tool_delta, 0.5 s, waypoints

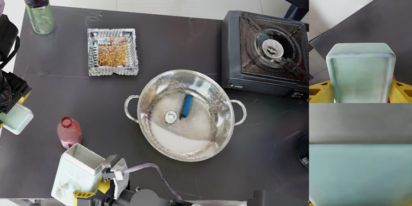R -49 757 128, -88 30 36, 47 58 66, 56. L -219 670 268, 0 100 0, 50 0 87, 56. Camera 861, 13 90 41, 99 -14 0

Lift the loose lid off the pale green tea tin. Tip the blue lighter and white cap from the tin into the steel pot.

R498482599492512447489 L498498500500500500489
